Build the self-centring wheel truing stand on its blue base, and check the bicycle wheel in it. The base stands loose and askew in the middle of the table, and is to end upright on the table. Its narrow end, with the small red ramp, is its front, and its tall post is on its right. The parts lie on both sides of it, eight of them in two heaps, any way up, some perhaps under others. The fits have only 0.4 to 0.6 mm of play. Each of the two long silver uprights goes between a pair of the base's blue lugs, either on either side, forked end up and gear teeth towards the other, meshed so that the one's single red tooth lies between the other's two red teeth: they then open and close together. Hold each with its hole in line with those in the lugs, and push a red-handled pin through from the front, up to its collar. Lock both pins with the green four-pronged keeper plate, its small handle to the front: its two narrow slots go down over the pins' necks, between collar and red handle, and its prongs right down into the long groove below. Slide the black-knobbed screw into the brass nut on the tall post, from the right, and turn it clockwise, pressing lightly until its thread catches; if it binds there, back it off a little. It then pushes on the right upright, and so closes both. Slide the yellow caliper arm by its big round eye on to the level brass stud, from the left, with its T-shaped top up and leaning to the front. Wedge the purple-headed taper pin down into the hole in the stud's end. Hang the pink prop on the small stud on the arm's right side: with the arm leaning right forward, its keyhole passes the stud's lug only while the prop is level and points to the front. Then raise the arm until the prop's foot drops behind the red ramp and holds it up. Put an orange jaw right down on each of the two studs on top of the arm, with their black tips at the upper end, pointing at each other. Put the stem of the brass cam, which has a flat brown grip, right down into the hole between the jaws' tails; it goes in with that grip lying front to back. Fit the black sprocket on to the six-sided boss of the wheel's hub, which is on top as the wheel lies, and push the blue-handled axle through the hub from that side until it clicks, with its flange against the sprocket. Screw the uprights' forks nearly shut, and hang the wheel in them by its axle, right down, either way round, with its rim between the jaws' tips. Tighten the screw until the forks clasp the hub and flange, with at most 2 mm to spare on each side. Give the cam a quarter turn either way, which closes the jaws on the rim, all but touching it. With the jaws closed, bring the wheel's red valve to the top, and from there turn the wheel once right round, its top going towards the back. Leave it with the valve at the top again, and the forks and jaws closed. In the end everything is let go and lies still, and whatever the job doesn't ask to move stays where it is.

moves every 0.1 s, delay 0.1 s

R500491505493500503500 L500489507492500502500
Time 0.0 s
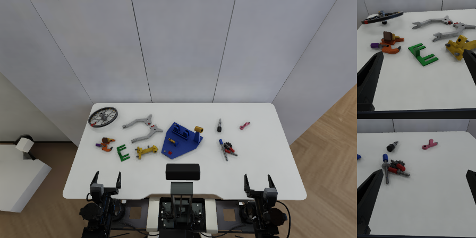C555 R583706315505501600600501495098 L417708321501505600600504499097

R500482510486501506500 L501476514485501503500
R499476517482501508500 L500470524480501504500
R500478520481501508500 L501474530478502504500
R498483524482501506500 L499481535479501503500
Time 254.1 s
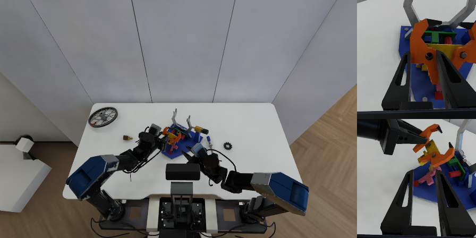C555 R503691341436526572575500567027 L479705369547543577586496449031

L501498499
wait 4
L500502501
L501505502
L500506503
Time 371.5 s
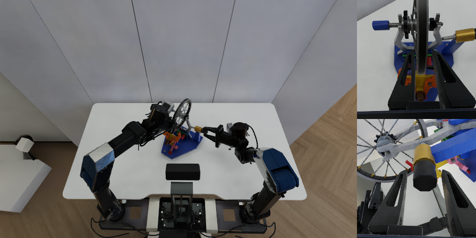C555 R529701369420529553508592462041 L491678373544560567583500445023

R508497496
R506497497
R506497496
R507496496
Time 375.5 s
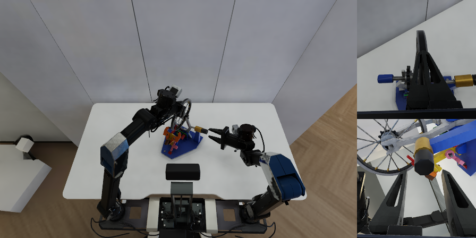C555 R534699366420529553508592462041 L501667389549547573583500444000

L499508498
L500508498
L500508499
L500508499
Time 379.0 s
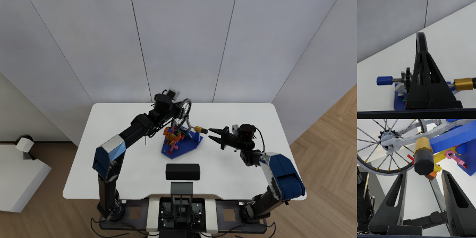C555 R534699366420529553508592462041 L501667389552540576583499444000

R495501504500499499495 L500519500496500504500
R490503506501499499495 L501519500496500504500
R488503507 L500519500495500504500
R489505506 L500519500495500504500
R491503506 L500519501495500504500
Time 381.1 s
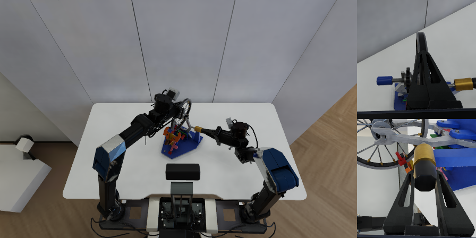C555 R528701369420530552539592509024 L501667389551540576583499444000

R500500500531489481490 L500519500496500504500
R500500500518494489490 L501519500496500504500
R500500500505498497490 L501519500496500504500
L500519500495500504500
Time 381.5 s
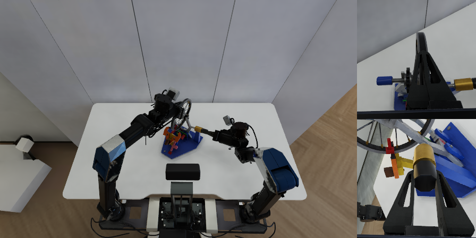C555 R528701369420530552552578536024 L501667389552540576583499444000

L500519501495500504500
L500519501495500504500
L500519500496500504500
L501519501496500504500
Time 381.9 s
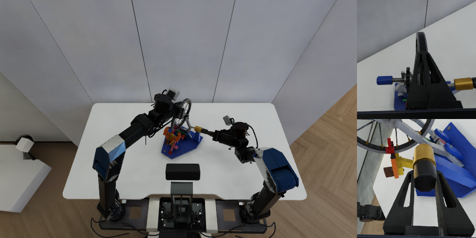C555 R528701369420530552552577536024 L501667389552540576583499444000

L500519500495500504500
L500519500495500504500
L500519500496500504500
R500500500482507511490 L501506501497500503500
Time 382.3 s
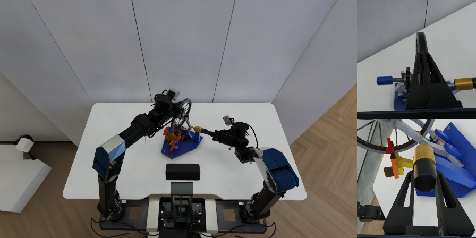C555 R528701369420530552552577536024 L501667389552540576583498444000

R499500501464513522490 L501492501498500502500
R499500501458515526490 L501485500
R499500501459516526490 L501478499
R499500501467513521490 L497474493502500497500
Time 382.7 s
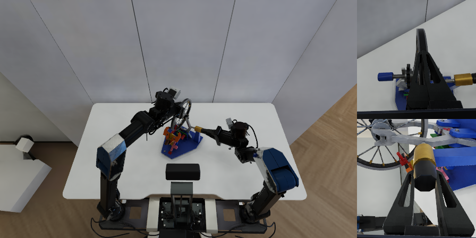C555 R528701370420530552520595477024 L500667388549547573583500444000

R499501501475510516490 L493470487504500496500
R499501501479508513490 L488473480505500496500
R499501501482507511490 L487473477506500495500
R499501501486505509490 L488475478505500495500
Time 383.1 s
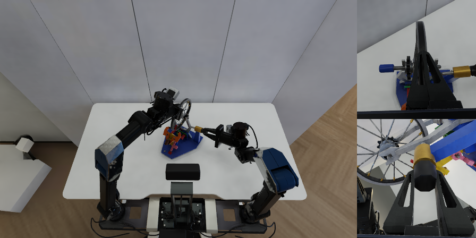C555 R528701370420529552497585447024 L497666383549549573583500444000

R499501501493503504490 L493476486505500495500
R499501501494502503490 L494478489505500495500
R499501501492503504490 L494480490505500496500
R499500501492503505490 L494482490505500496500
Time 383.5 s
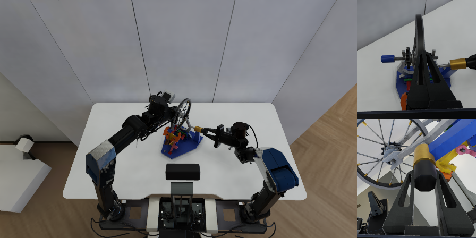C555 R528701370420529552489578439024 L494665379549548573583500445000

R499500501494503504490 L495480491505500496500
R499501501494502504490 L495480491505500496500
R499501500494502503490 L496481491505500496500
R499501500494502503490 L496482491504500496500
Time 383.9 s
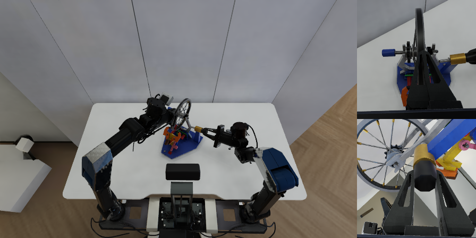C555 R528701370420529552483572433024 L492665376549548573583500445000

R499501501495502503490 L497481493504500495500
R499500501497501502490 L498481495505500495500
L499482497505500496500
L500482498504500496500
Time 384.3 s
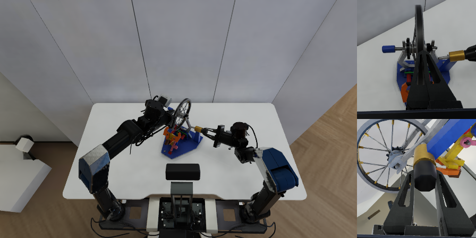C555 R528701370420529552480569431024 L491665375549547573583499445000

L501482499504500496500
L501482499504500496500
L501482499505500496500
L500487499504500497500
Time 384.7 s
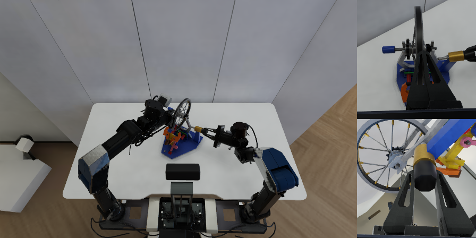C555 R528701370420529552480569431024 L492663374549546574583499445000

L500492499
L500496500
hold
hold
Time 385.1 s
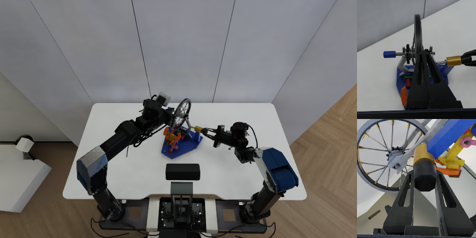C555 R528701370420529552480569431024 L492660374550543575583499445000

R500500500
R501500499
R501500500500500500519
R501500500500500500519
R500500500500500500516
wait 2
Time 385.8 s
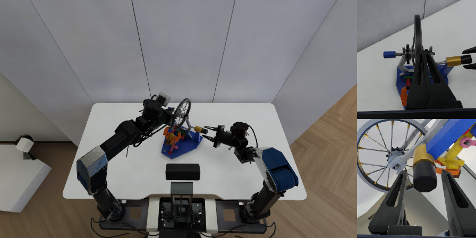C555 R528701370420529552480569430041 L492660374550543575583499445000

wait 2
R505497496
R509496494
R511495494
R507498496
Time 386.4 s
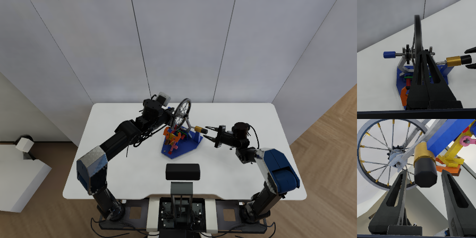C555 R530700369420529552480569431041 L492660374550543575583499445000

R506499496
R506499495
R508498495
R508497495
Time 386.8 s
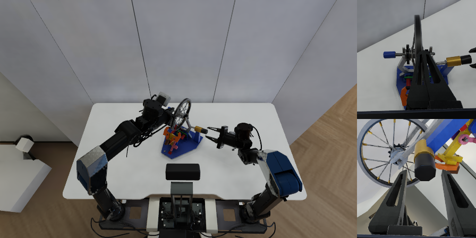C555 R532700367420529552480569430041 L492660374550543575583499445000

R507498496
R504498497
R501500498
hold
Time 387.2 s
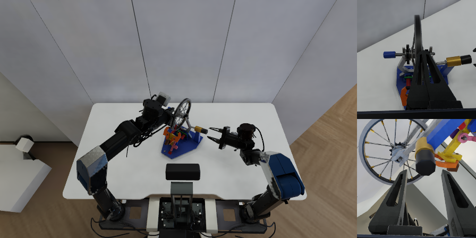C555 R534699366420529552480569431041 L492660374550543575583499445000

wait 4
L497514494496500503532
L494528489493501505532
L493533487492501506524
L492533486492501506506
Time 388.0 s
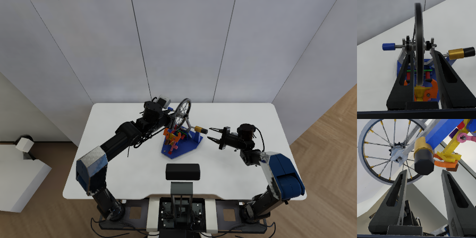C555 R534699366420529552480569430041 L490668372548550572583500445030

L492534484491501506500
L493531485492501506500
L493532485492501506500
L492534485491501506500
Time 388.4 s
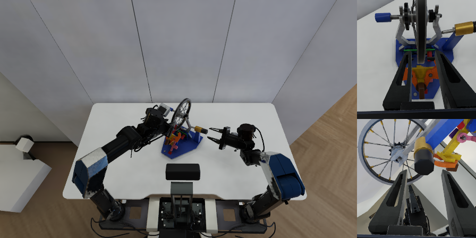C555 R534699366420529552480569430041 L487679367544560567583501445030

L493532486492501506500
L493533486492501506500
L493533485492501506500
L493532486492501506500
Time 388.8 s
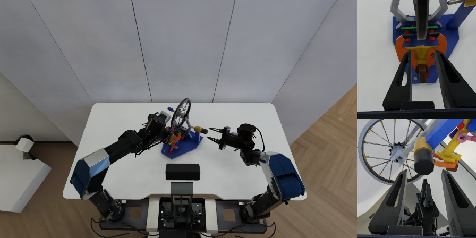C555 R534699366420529552480569430041 L483692363539570560583502444030

L496519490495501503500
L497516492496501503500
L497515492496501503500
L497517492495501503500
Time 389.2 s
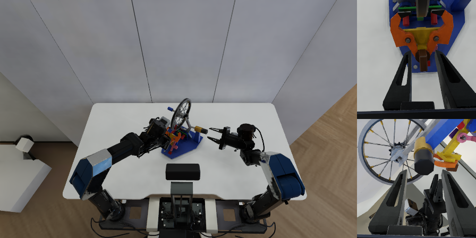C555 R534699366420529552480569430041 L482698360536575556582503443030

L498515493496500502500
L498513494497500502500
L499511495497501502500
L499509496497501502500
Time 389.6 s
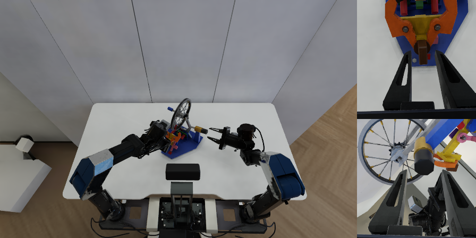C555 R534699366420529552480569430041 L481702358534578553582502443030

L498510496497500502500
L498510495497500502500
L499510496498501502500
L500507497
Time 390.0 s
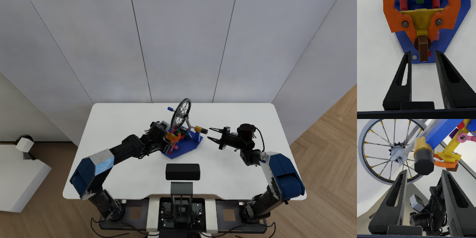C555 R534699366420529552480569430041 L480704357533579552582503443030

L500504498
L500502498
L501502498
L501502498
L500502498
L500502499
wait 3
L501505503499498499500
L502508505498497499500
